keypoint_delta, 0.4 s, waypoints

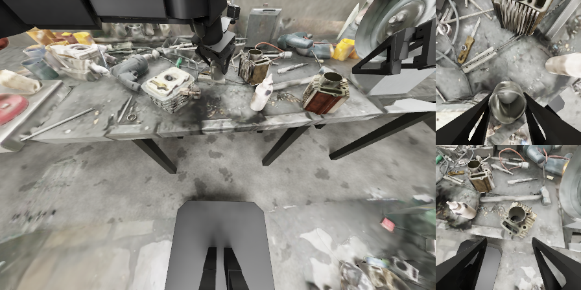R 358 150 296, -15 77 62, 97 0 24, 79. L 3 216 413, 19 95 26, 77 2 -64, 51. Base. Camera 333, 0 87 50, 100 -1 0

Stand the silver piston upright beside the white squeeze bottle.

R500500500496500499504500501 L532534461489501503506501490
